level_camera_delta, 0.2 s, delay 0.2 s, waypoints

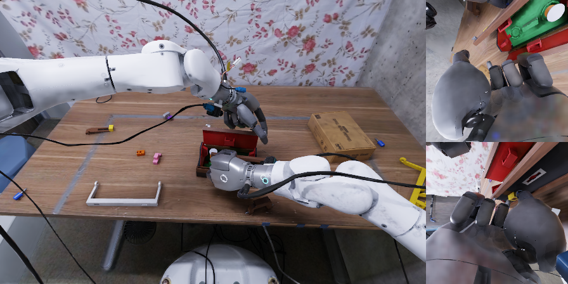R 26 528 395, -2 55 84, 99 11 -4, 20, tips -38 -146 234, -38 -175 234, -13 -138 139, 5 -143 129, 24 -149 124. L 133 435 423, 38 74 -55, 19 53 83, 51, tips -61 138 227, -61 198 227, -25 148 130, -6 153 123, 13 163 111. Camera 617, -1 73 69, 100 1 0

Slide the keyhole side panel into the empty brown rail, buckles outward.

R473498506503500501502t500500500i500500500r500500500 L499500501500500500503t500500500i500499500
